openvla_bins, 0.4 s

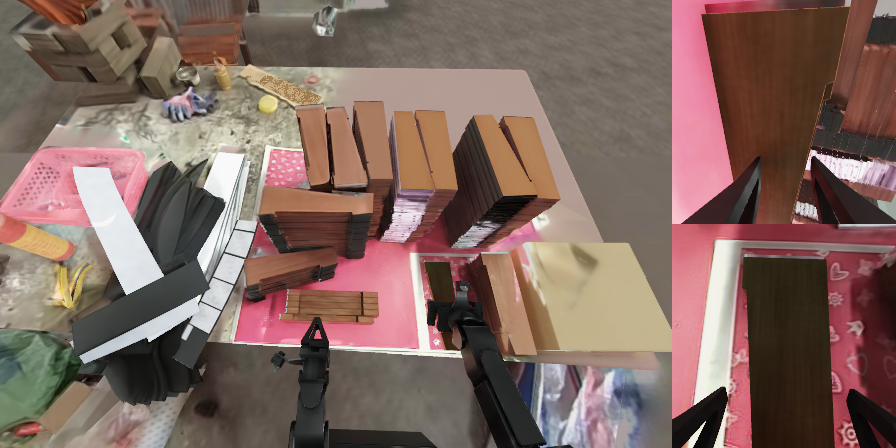R 311 224 755, 3 -18 98, 100 1 -3, 91. L -49 267 706, 2 -72 69, -2 -69 -72, 37. Base. Camera 806, -1 -43 -90

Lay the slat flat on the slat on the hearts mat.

115 113 99 128 122 128 236 134 131 117 133 132 126 97 128 128 128
